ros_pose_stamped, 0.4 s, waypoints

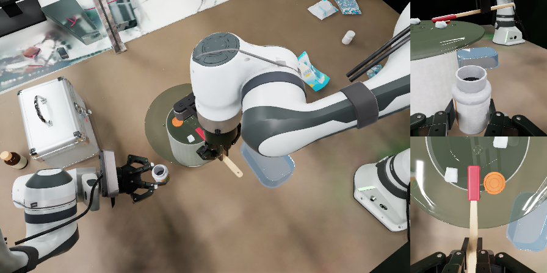R 290 -74 240, -14 -3 -99, 14 -99 1, 13. L 353 88 125, -27 -89 -37, -96 29 0, 45. Camera 115 84 880, 34 -21 -92, -50 -86 1
right_pose: {position: {x: 0.2900, y: -0.0739, z: 0.2397}, orientation: {x: 0.995, y: 0.071, z: -0.071, w: 0.008}}
right_gripper: {position: 0.0134}
left_pose: {position: {x: 0.3534, y: 0.0879, z: 0.1247}, orientation: {x: 0.493, y: -0.664, z: 0.335, w: 0.451}}
left_gripper: {position: 0.0449}

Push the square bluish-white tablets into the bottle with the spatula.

right_pose: {position: {x: 0.2872, y: -0.0594, z: 0.2360}, orientation: {x: 0.995, y: 0.074, z: -0.066, w: 0.007}}
right_gripper: {position: 0.0000}
left_pose: {position: {x: 0.3616, y: 0.0683, z: 0.1288}, orientation: {x: 0.494, y: -0.663, z: 0.335, w: 0.451}}
left_gripper: {position: 0.0055}
